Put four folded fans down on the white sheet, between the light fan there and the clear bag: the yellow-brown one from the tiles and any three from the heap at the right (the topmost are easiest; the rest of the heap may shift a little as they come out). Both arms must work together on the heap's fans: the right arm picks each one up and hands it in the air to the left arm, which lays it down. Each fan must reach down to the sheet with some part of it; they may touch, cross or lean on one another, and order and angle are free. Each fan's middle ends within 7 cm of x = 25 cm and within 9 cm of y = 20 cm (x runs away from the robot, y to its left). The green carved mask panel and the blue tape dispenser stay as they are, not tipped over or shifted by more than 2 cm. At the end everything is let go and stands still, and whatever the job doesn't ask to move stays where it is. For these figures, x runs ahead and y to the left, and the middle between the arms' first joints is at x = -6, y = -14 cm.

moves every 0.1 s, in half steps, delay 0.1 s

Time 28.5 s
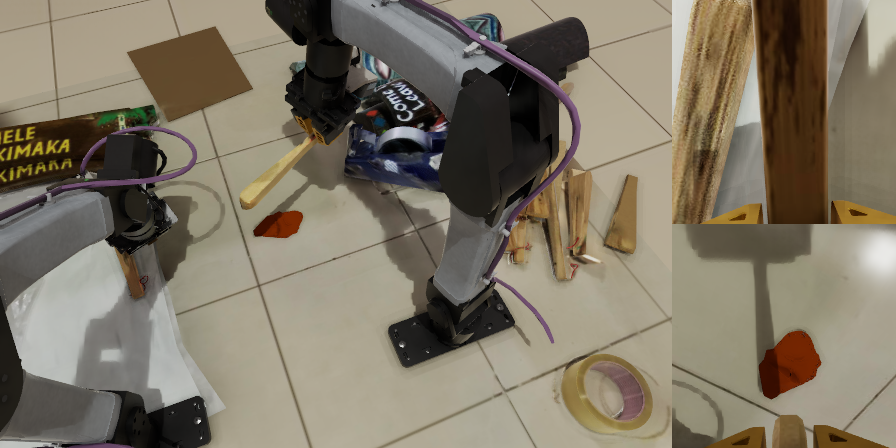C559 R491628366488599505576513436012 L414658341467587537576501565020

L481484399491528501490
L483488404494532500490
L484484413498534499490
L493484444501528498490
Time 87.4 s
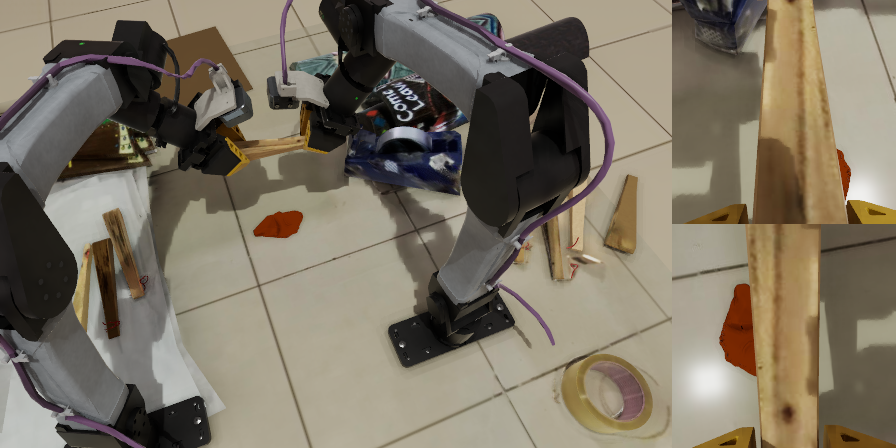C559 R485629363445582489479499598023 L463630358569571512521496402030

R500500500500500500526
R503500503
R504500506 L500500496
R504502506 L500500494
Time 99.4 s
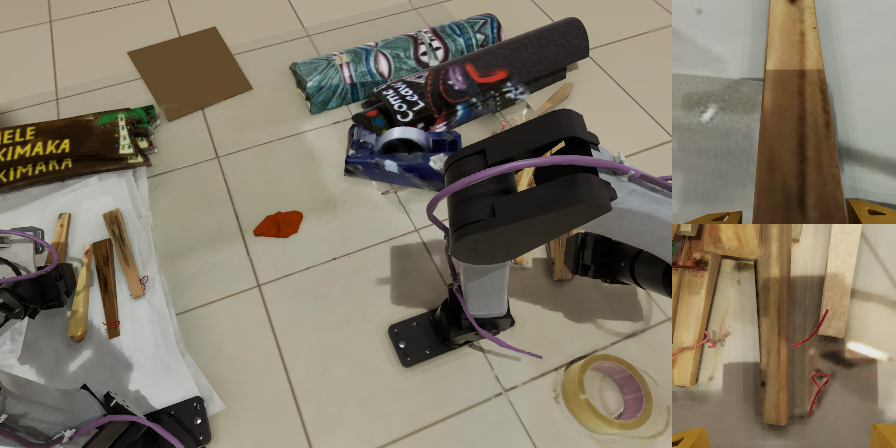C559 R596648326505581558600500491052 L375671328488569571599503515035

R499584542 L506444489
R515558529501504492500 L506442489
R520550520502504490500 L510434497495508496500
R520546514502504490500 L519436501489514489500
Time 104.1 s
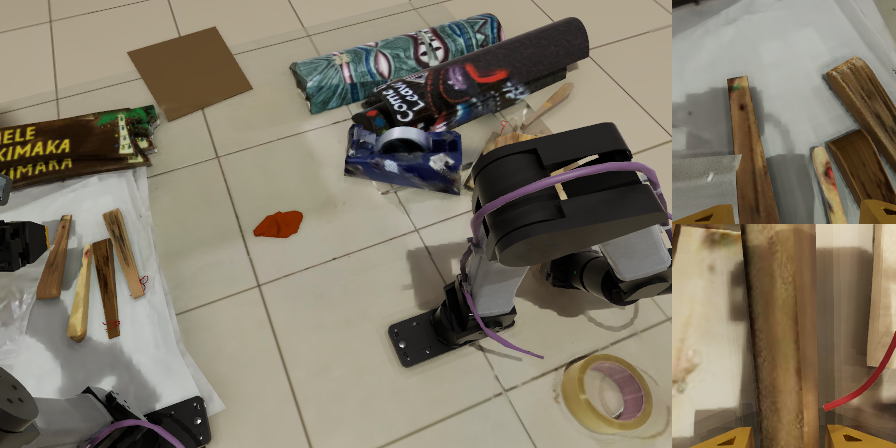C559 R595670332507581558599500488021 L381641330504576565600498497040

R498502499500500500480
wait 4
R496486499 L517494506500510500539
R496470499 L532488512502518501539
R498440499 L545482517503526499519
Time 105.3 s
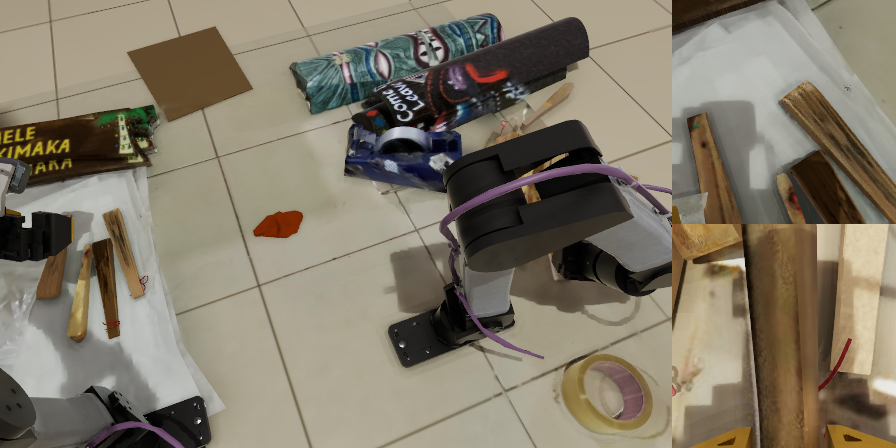C559 R596661332510581557599496488021 L388638334513575565598498482078

R482400502502498507490 L534492506498518499500
R473394515500490504490 L535488509500520500500
R456400526500482504490 L538488508501520498500
R445406533502476507490 L536490507501520498500
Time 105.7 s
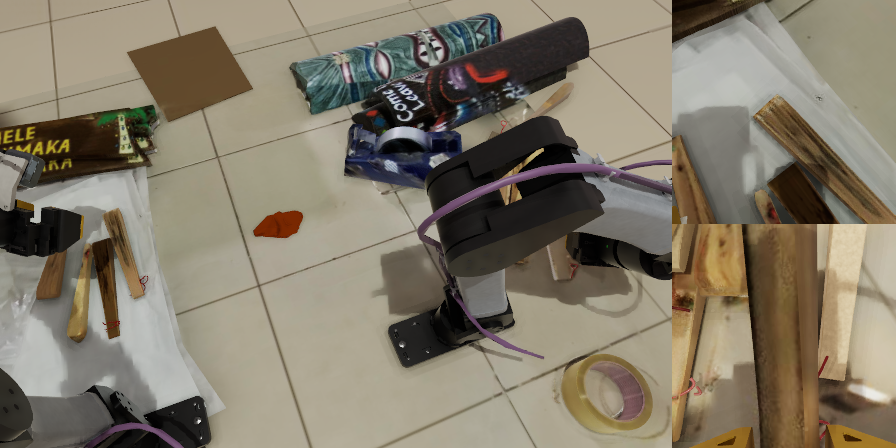C559 R596649334509581558600496491020 L393636336520575563596498472078

R436422540499472508490 L540490509499522497500
R430432549500466506490 L541490509499522497500
R434446544500468504490 L536490507499520497500
R437452542500470504490 L538490506499520497500
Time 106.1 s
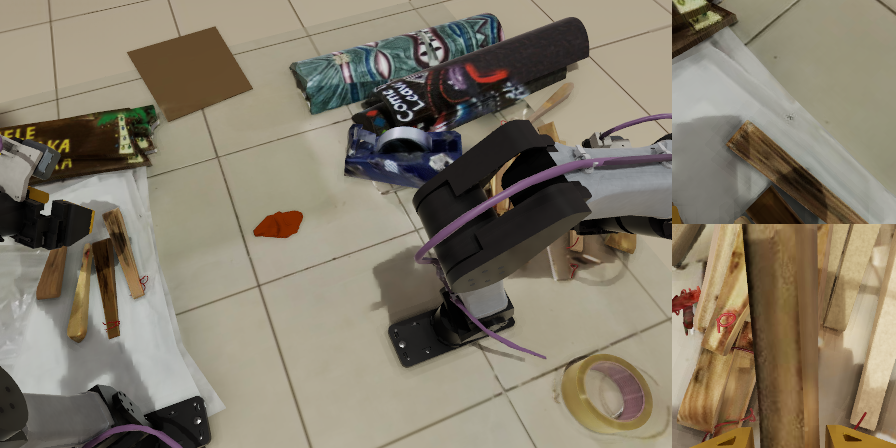C559 R588639342497582558600498508020 L399634338527574561592498461078

R437454547499468502490 L540490507499522497500
R446456542500472500490 L537492505499520497500
R444458541500472500490 L538490506499520497500
R440460539500470500490 L540490507499522497500
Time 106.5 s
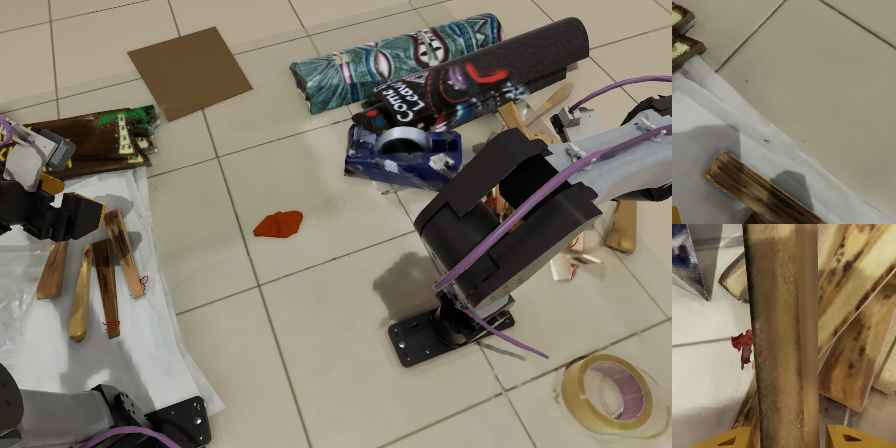C559 R579636350485582556596499527020 L404632341533574558587499452078

R447464533502474501490 L535490505499518497500
R442466529502472501490 L537490505500520496500
R436466529499468502490 L541490505498522495500
R443468526499472502490 L535492505497518497500
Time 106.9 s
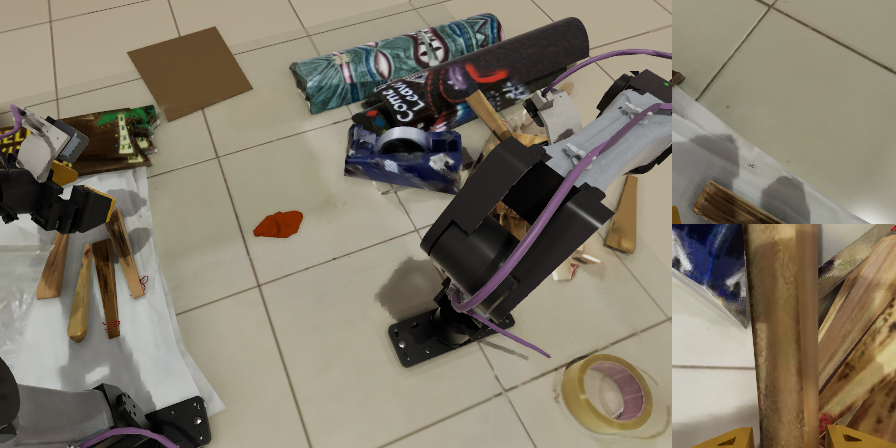C559 R571633356477582552590498544020 L409629343539573555582500443078

R440470522499472502490 L539492504497520497500
R433474518499470502490 L540490502497522497500
R439474513499472502490 L533492502497518497500
R436474510499472502490 L537492503498520495500
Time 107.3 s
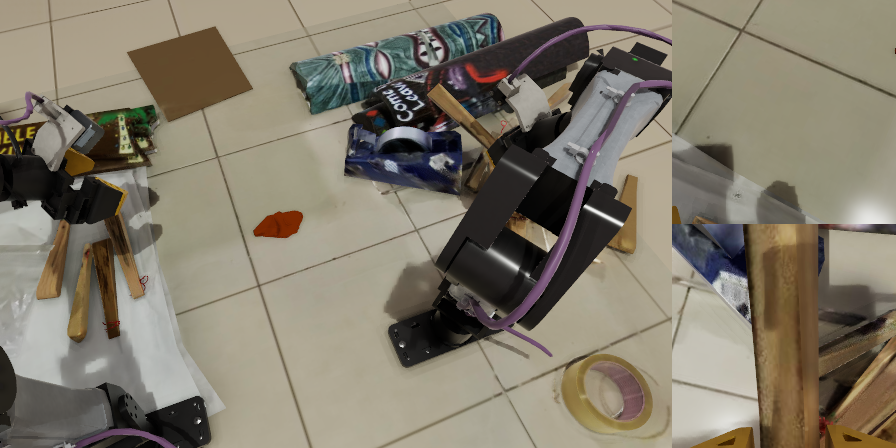C559 R560631361467582547580498560020 L415627345545573551575500434078

R430476510499470502490 L540492502498520495500
R435478508499472502490 L535494503497518497500
R432478504499472502490 L538492502497520497500
R431480502499470502490 L538492502497520497500
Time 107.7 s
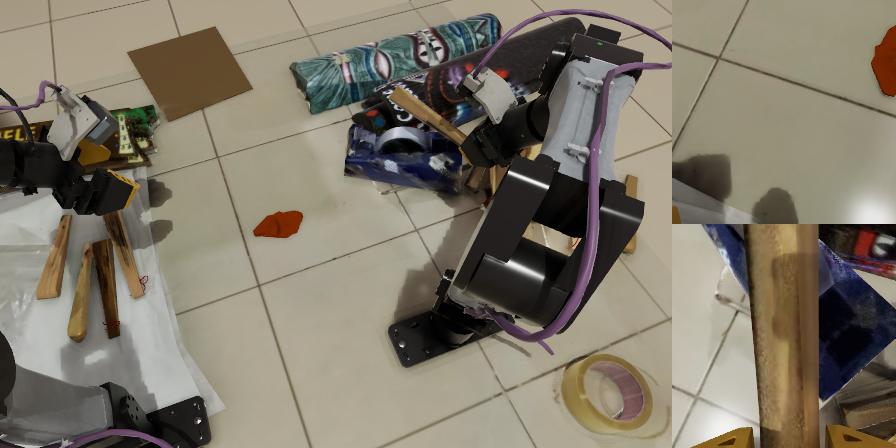C559 R549631363460582540568498573020 L420625348551573546568500426078

R435478501499472502490 L533492502497518497500
R432480500502472501490 L536494501496520494500
R428480498502470501490 L538492502495522496500
R432480498502472501490 L534494500495520496500
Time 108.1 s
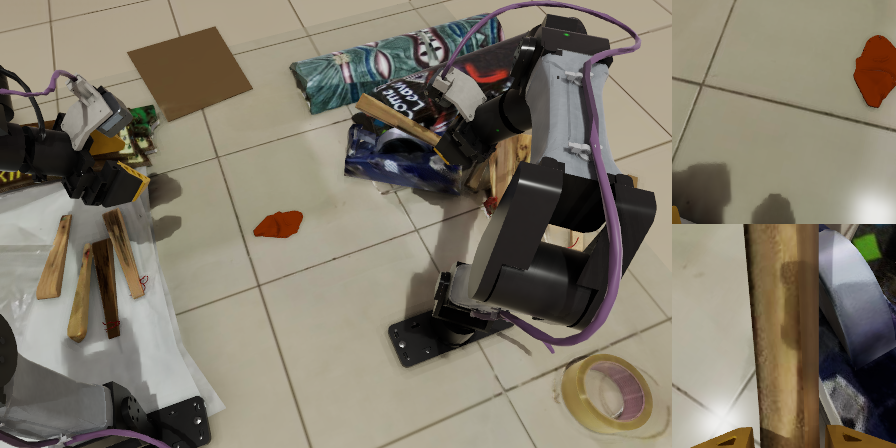C559 R537631363453583531554499584020 L425623350555572542560501420078

R433480502502472501490 L539492500495520496500
R429480507502472501490 L539492498493520495500
R435480508504474501490 L535494498493518495500
R433480509506472500490 L537494497493520495500
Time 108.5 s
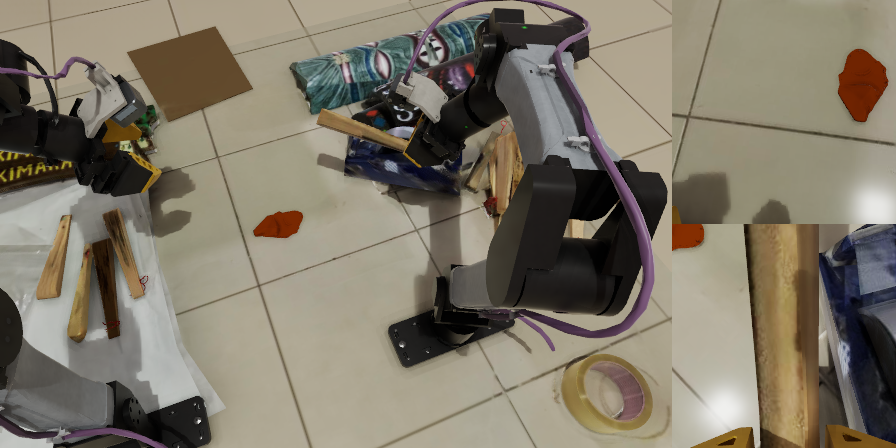C559 R525631361448583519537502593020 L431621352559572536550501414078

R429478514508470501490 L537494497493522495500
R433476518510474502490 L535494498493520495500
R431476519510472502490 L537496497493520495500
R427476517509470504490 L540496496491520495500
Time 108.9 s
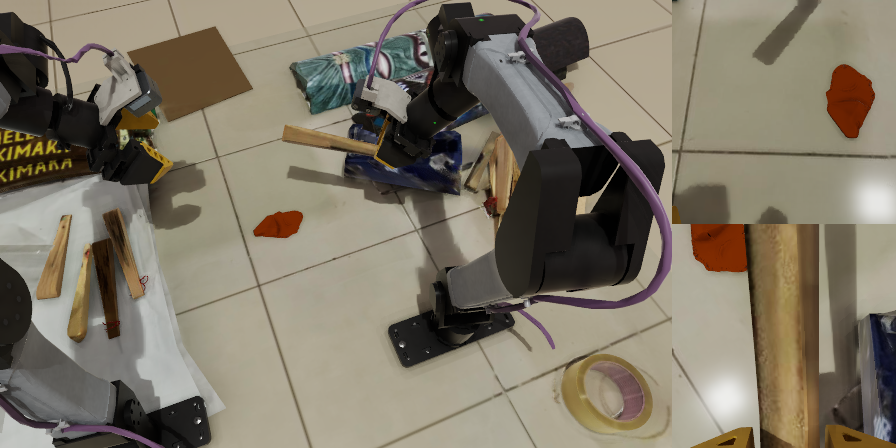C559 R513632360446583508520503598020 L436619355563572529541501409078

R431476519509472504490 L536496494493518495500
R427478517509472504490 L544502497493520495500
R422478515509468504490 L548506497491520495500
R428476515511470506490 L545508500491518495500
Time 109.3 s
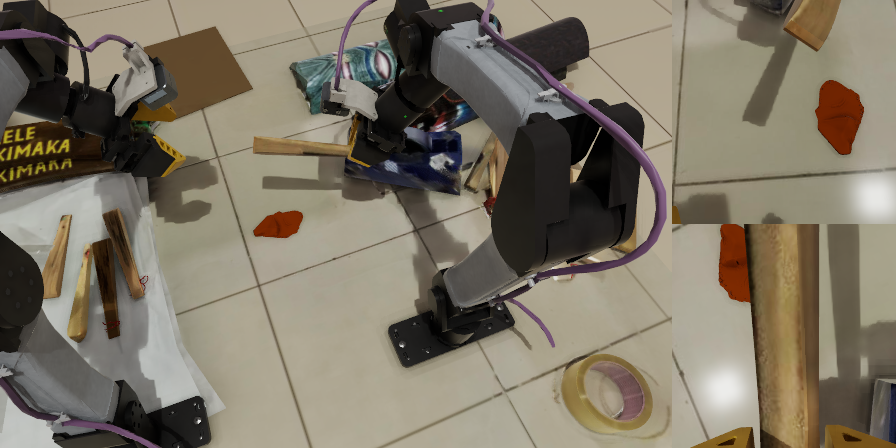C559 R502632360445584499503504600020 L442618356566571523531502405078

R428478515509470505490 L546518498491514496500
R432478515509470505490 L540524496491510496500
R431476512511468506490 L537526497493508497500
R450478509508476507490 L526524499493504497500
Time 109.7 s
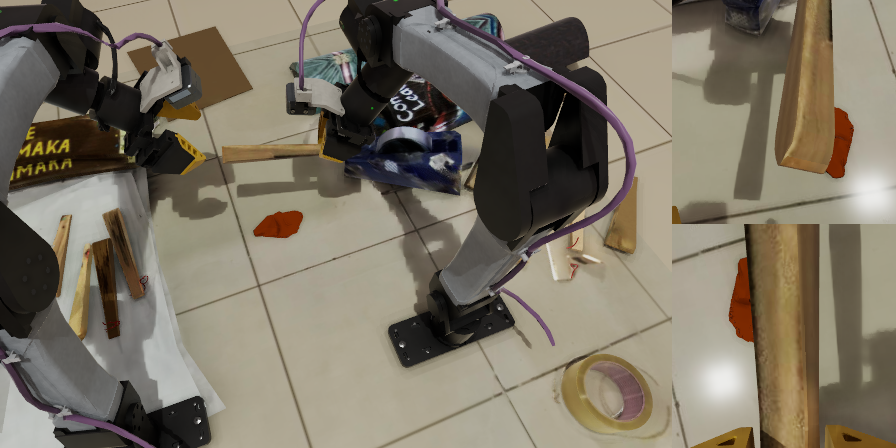C559 R491632362446584491488504599020 L450619357568571516522501402078

R472478506508484507490 L522530504493500497500
R487476506506490507490 L519534505493498497500
R490476505506492507490 L522540504493496497500
R490478505506494507490 L518538503493496497500
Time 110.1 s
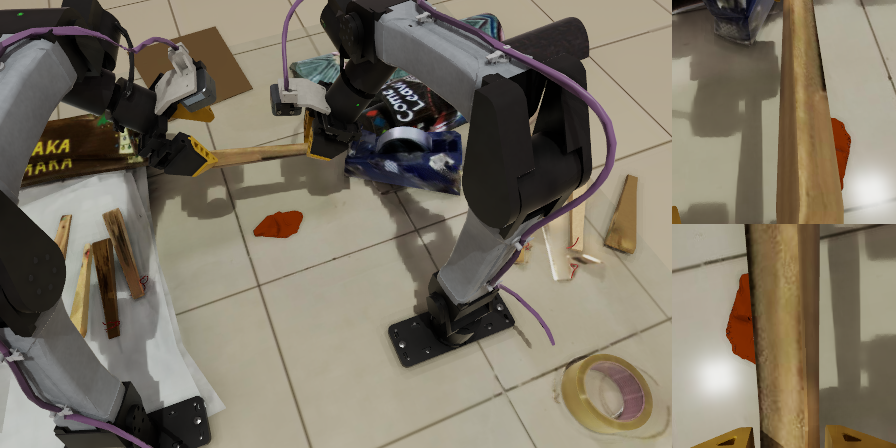C559 R487632362447584488482502598020 L454621358569571514519501402078

R492480505504494506490 L516534504493496497500
R492480503504494506490 L511528504494494498500
R492480503504494506490 L512528502493494497500
R492480503504494506490 L513530501492494499500
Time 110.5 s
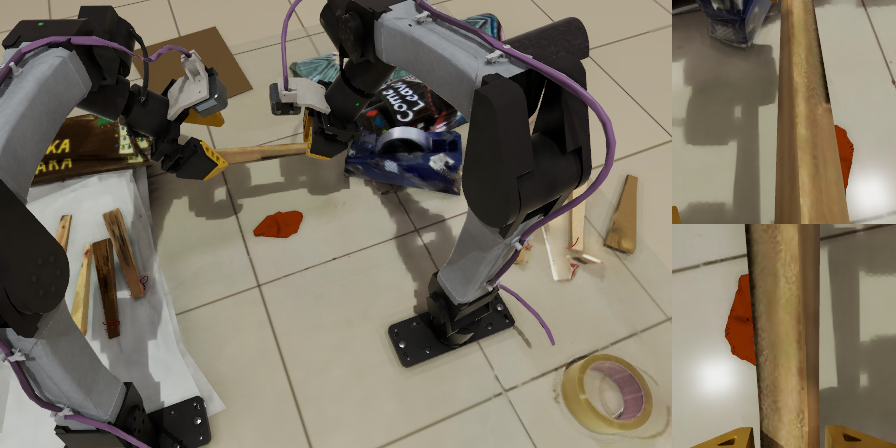C559 R487632362447584488482502598020 L457624358569571513519500402078

R492478503506494507490 L511526500494496500500
R492478503504494506490 L506522500494496500500
R493482502504496506490 L501520498492494499500
R493484502502496505490 L499520497492494499500
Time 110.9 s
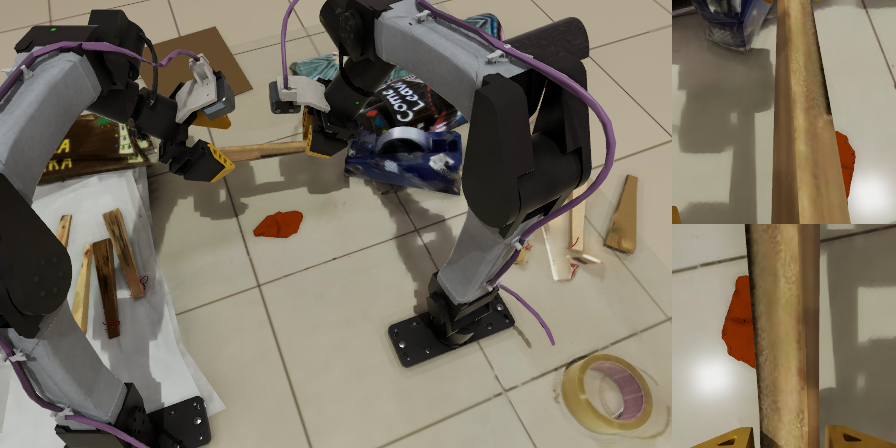C559 R486631363446584489481501598020 L458625359570571513518500402078

R494486500502496505490 L497520497492494499500
R494486500502496505490 L498520495492496499500
R494486500502496505490 L498518495492496499500
R494486500502496505490 L498518495492496499500
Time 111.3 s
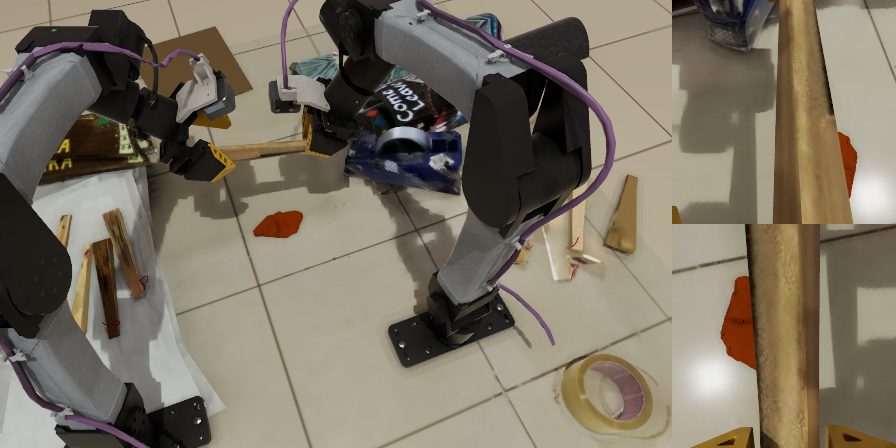C559 R486631363446584489481500598020 L458625359570571514519500402078

R494486500502496505490 L498518495492496499500
R494486500 L498518495492496499500
R494488498 L498518495492496499500
R497492497 L497516497494496500500
R498496495 L498510499496496500500
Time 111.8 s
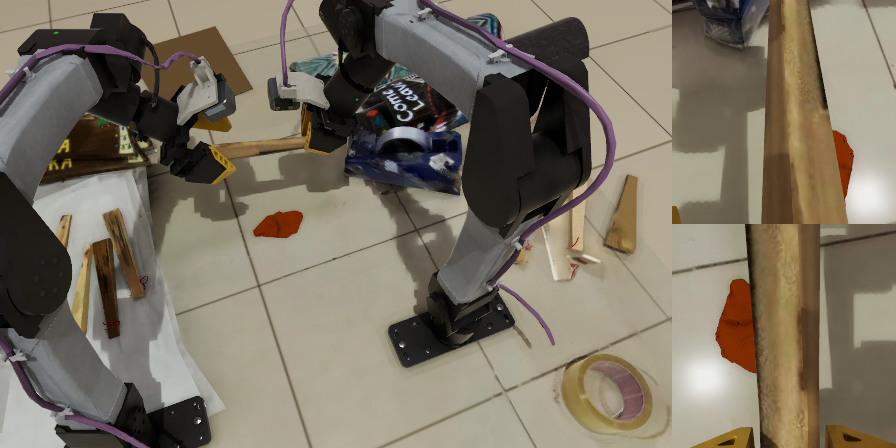C559 R486630363446583490480498598020 L458626358570571513519498402078

R498496495 L497506501
R498496495 L497504501
R498496495
R498496495
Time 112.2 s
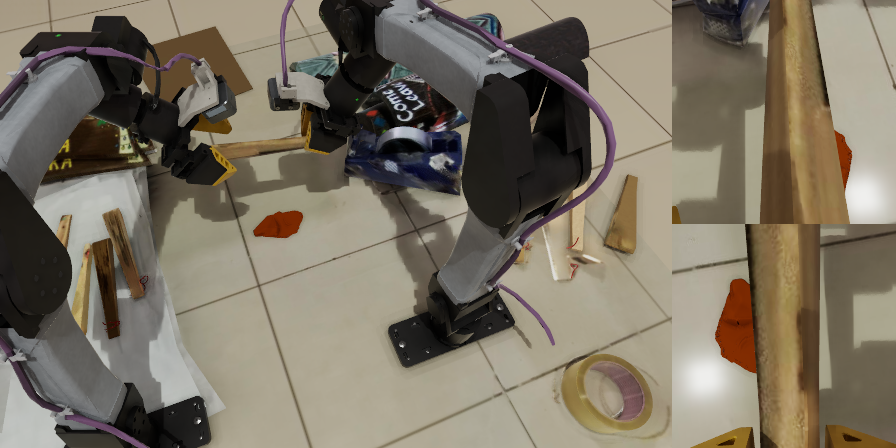C559 R486630363445583490480498598020 L458627358570571513520497402078

R498496495
R500496496
R501498496
hold
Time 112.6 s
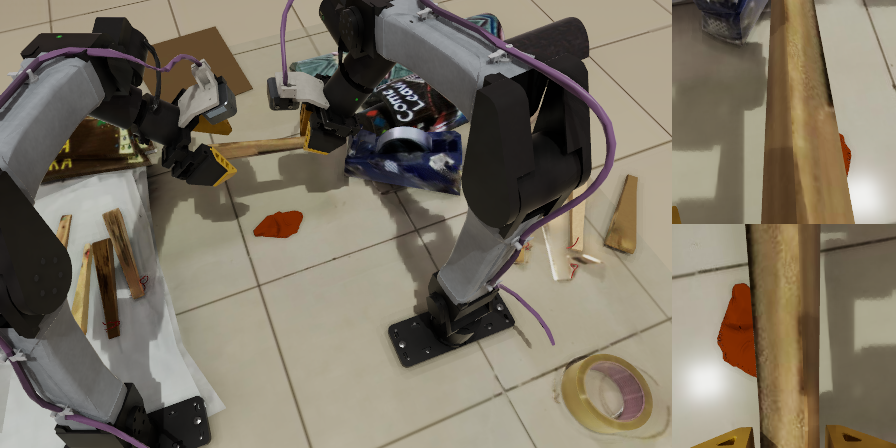C559 R485629363444583490479498598020 L458628358570571512521497402078

hold
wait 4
L500500500513502505476
L500500500525502512476
L500494500539504515487
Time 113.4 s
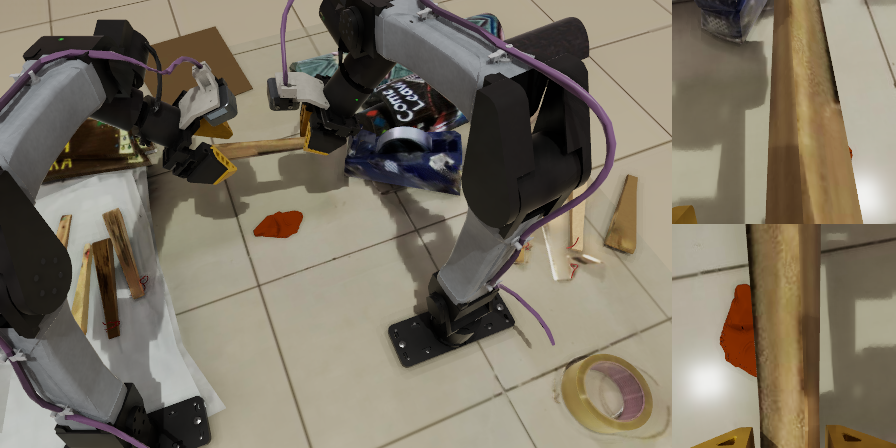C559 R486629363444582489479499598020 L458630358569571512521497402061

L503474503554506516500
L505460510563506513500
L503464516566508512500
L500468522567508510500
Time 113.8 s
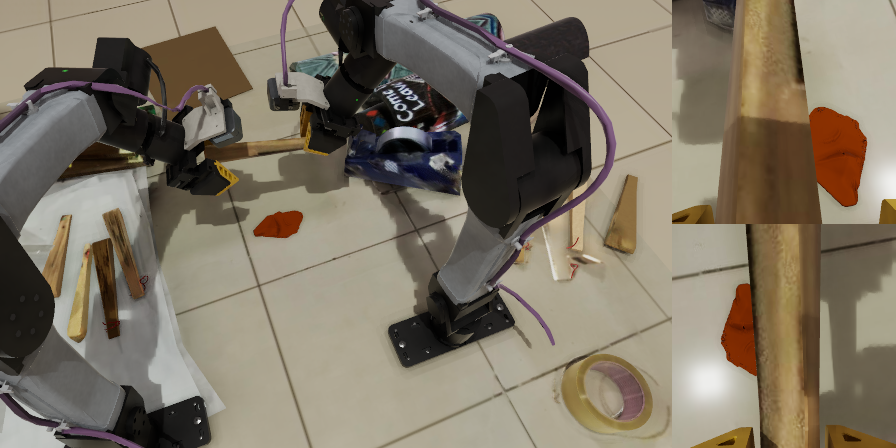C559 R486630363445583489479499598020 L459632355565572523519513403054

L502470524567510508500
L502468524555508506500
L502464522541506505500
R499498504 L503462520530504505500
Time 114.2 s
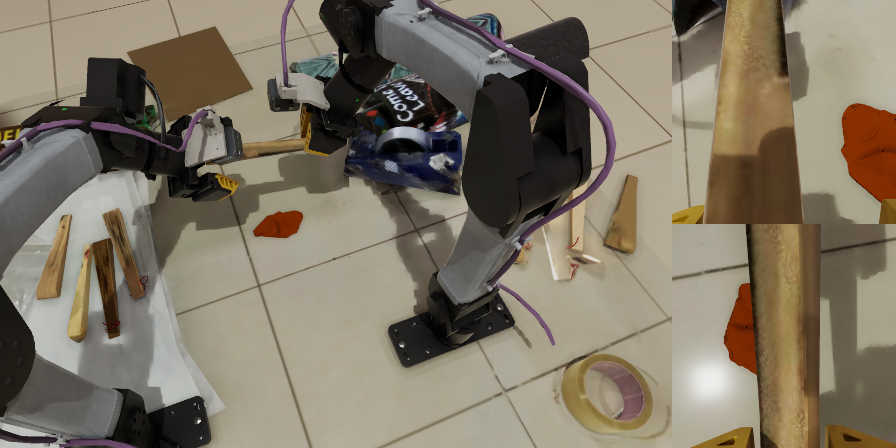C559 R486630362445583488479500598020 L459632356565567536517534407054

R499498504 L503466516524504505500
R499498504 L503470510519504505500
R499498504 L502470507518504504500
R499498504 L502472505518504504500
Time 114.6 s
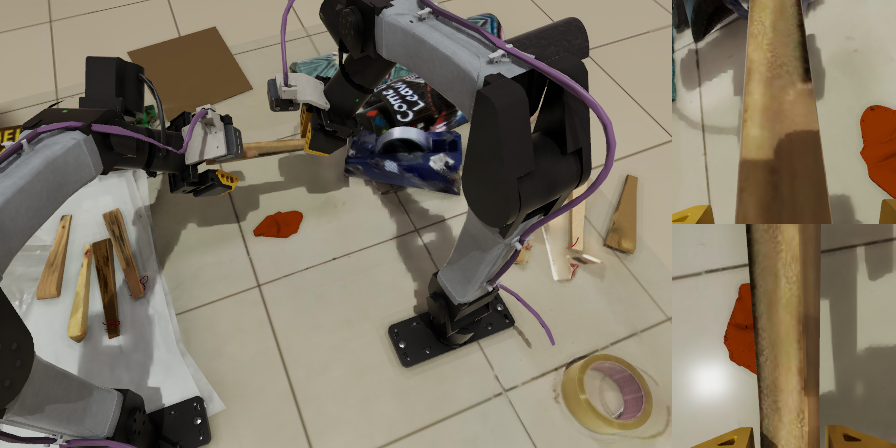C559 R486630362445583488479500598020 L459631357565566539516538409054

R499498504 L502472505516504504500
R499498504 L502472505516504504500
L502472505516502504500
L502472505516502504500
L502472505516502504500
L502472505516502504500
L500472504515502506500
L501476503513502505500
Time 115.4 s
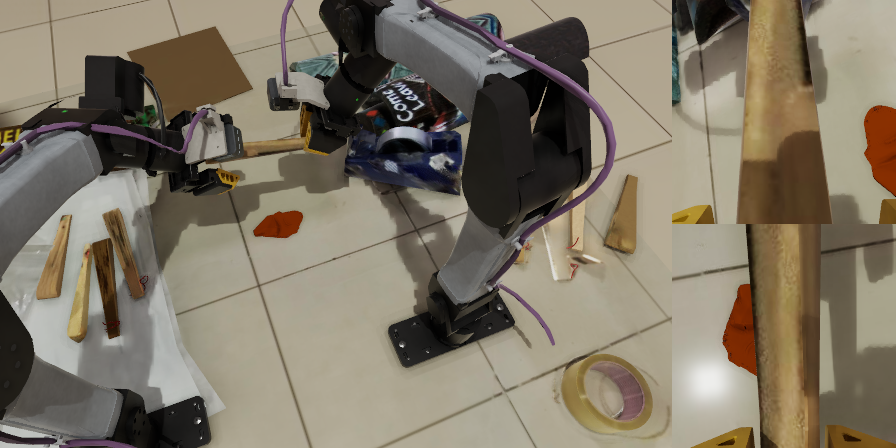C559 R486629362445582489479499598020 L459631357565565540516540410054

L501480503511502504500
L501482503509502504500
L501482503509502504500
L500480504509502504500
L500480504509502504500
L500480504510502502500
L500480504510502502500
L501482503509502504500
L500480504510502502500
L500480504510502502500
L501478503521504506500
L503474503533504508500
